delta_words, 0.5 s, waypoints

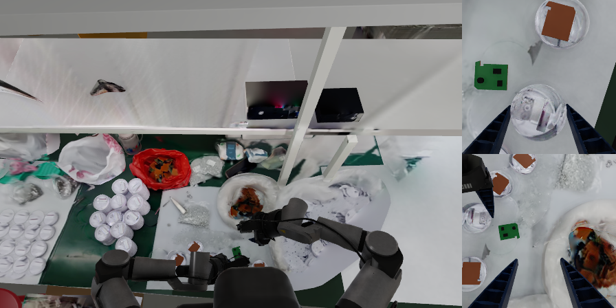R 68 1183 283, -46 89 5, -10 -11 99, 55. L -11 1281 147, 40 91 14, 33 0 -94, 67. Camera 1299, -1 88 47, 100 1 0

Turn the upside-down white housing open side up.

R right 0 close 1 L right 1 down 1 tipaway 0 close 13
